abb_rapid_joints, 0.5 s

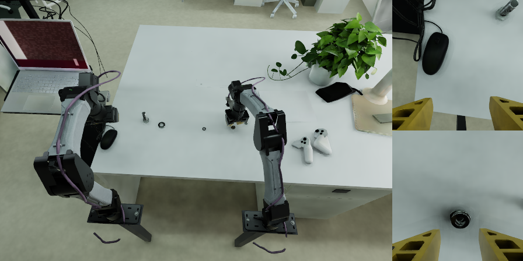R joints 15 137 117 -67 0 0, 460 -186 40, 5 1 -100, 26 -97 0, 33. L joints 9 85 84 -71 0 0, 314 363 224, 32 6 -94, 17 -99 0, 50. Camera -186 -18 935, 55 2 -83, 5 -100 1
T_ROB_R: MoveAbsJ [15.2,137.4,117.5,-67.3,0.0,0.0], vmax, fine, tool0;
T_ROB_R: g_MoveTo 33.1;
T_ROB_L: MoveAbsJ [9.3,84.8,84.3,-70.6,-0.2,-0.2], vmax, fine, tool0;
T_ROB_L: g_MoveTo 50.2;

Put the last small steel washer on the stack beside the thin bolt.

T_ROB_R: MoveAbsJ [15.8,136.7,117.8,-67.4,0.2,0.0], vmax, fine, tool0;
T_ROB_R: g_MoveTo 33.8;
T_ROB_L: g_MoveTo 50.6;
